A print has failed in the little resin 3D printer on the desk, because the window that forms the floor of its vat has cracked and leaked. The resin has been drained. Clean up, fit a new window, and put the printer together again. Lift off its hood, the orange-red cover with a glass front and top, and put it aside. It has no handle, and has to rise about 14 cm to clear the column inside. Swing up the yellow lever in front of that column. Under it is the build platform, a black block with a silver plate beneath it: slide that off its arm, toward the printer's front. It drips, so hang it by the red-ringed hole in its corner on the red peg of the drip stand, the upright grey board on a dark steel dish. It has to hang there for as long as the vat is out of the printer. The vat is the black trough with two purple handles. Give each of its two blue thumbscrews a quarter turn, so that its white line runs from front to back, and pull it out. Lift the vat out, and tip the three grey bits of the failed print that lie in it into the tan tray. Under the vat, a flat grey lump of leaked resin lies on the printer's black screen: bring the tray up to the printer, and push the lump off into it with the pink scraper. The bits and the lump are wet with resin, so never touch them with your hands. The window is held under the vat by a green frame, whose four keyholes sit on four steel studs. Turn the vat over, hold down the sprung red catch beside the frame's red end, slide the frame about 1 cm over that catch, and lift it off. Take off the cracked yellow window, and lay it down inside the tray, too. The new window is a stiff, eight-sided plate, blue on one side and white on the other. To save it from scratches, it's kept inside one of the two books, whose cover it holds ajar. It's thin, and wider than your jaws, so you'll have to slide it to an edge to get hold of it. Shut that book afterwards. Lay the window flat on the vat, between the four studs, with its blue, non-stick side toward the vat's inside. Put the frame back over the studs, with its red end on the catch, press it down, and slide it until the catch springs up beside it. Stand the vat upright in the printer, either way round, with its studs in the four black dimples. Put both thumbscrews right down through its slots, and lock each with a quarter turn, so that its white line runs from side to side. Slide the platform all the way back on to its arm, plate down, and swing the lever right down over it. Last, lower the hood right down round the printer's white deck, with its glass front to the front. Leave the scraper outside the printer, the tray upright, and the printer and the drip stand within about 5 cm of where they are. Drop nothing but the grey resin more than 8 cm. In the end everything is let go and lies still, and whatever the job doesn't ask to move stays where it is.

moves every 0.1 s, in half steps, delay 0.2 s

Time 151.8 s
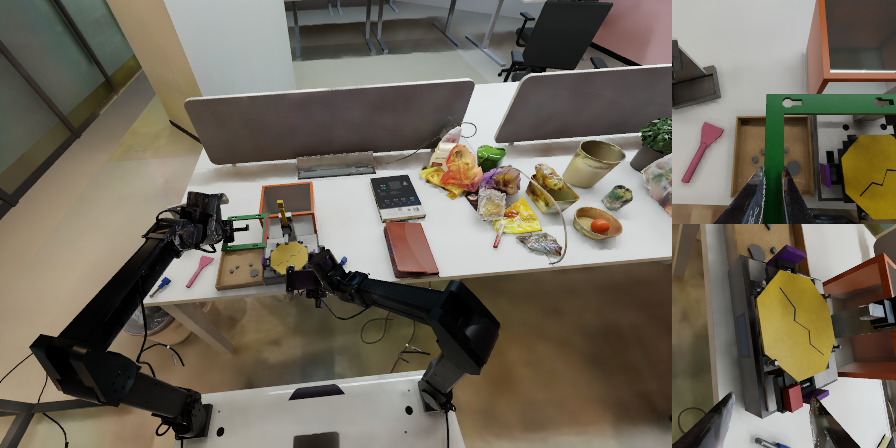C550 R472683353451560563510432573050 L417654371493577564600501510014

R466492492534514496500
R466492494534512496500
R466492494534512496500
R466492492536512494500
R466494492536514494500
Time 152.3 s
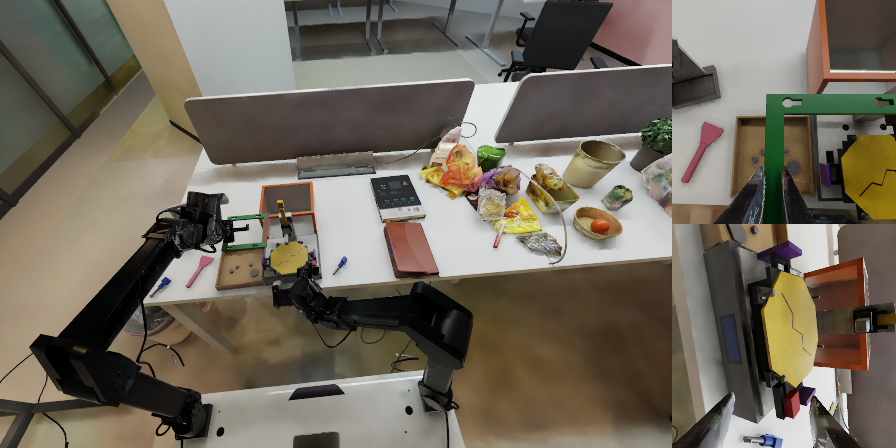C550 R468686351467544584508413549050 L417654371493577564600501510014

R466494492536514496500
R472486496522506501500
R472482498520504503500
R470484498520504503500
R470494492520504499500
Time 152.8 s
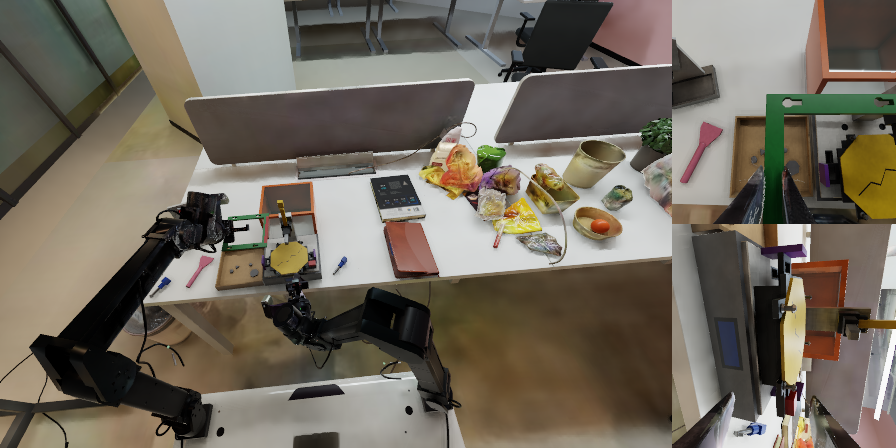C550 R465688349482525595503403526050 L417654371493577564600501510014

R476488496514500505500
R476486498514500505500
R474488498516500503500
R470492494518502499500
R472488496518500501500
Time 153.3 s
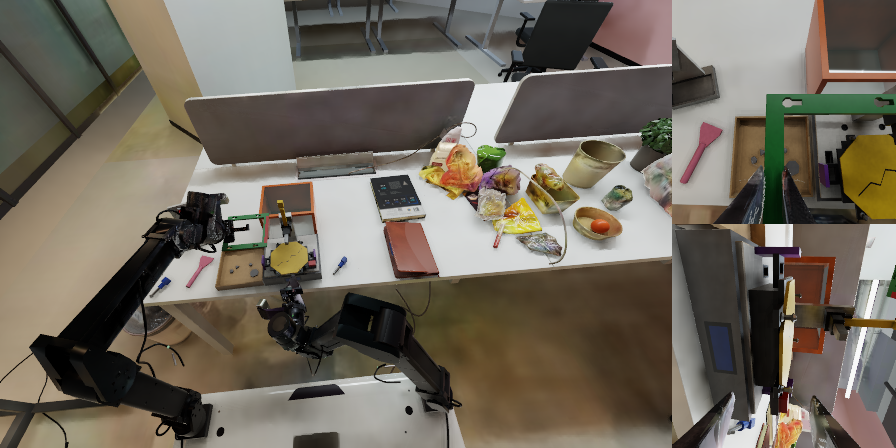C550 R462690348490513599498401513050 L417654371493577564600501510014

R478484499510496505500
R482482501505494508500
R482482503501492508500
R480484501501490510500
R480486501501490508500
